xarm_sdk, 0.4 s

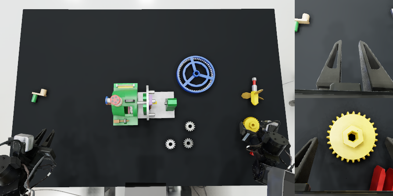R 313 -439 23, 61 -20 -76, -32 -95 0, 90. L 297 340 191, 78 -12 -61, -15 -99 0, 21. Camera 325 3 853, 14 0 -99, 0 -100 0
right.set_servo_cartesian([312.8, -439.0, 22.7, -179.8, -40.4, -18.6])
right.set_gripper_position(819)
left.set_servo_cartesian([297.2, 339.6, 190.5, 179.6, -52.1, -8.6])
left.set_gripper_position(194)

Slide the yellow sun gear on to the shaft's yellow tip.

right.set_servo_cartesian([319.6, -441.7, 14.9, -179.6, -40.8, -18.8])
left.set_servo_cartesian([297.3, 339.5, 190.6, 179.6, -52.1, -8.6])
